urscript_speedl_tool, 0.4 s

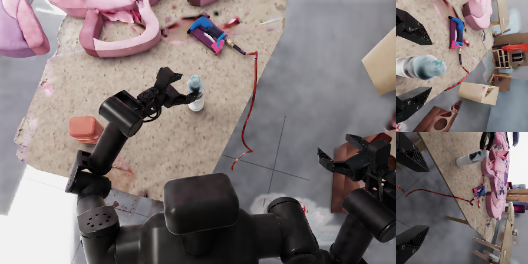R 430 889 253, -33 59 74, 91 -2 42, 103. L -36 975 511, 60 53 59, 70 0 -71, 88. Camera 1209, -1 95 31, 100 1 0

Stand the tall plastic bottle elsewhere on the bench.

speedl(in_tool([0.000, 0.000, 0.000, 0.00, 0.00, 0.00]), a=5) # right
rq_move(0) # right
speedl(in_tool([0.004, 0.000, 0.053, 0.01, 0.01, -0.01]), a=5) # left
rq_move(64) # left
